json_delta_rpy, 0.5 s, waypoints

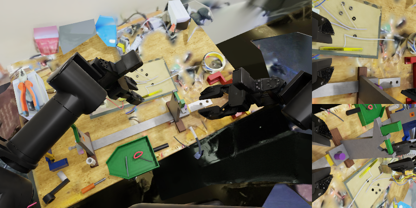R 439 -201 90, 26 72 -64, 94 -34 0, 41. L 534 12 88, 12 -48 -87, -98 -21 -2, 29. Camera 157 24 823, 40 -9 -91, -21 -98 0

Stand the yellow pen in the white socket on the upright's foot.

{"right": {"position": {"x": 0.0, "y": 0.1, "z": 0.2}, "grip": 0.49}, "left": {"position": {"x": 7.3, "y": -2.5, "z": -0.4}, "rotation": {"roll": 0.0, "pitch": 1.0, "yaw": -1.0}}}
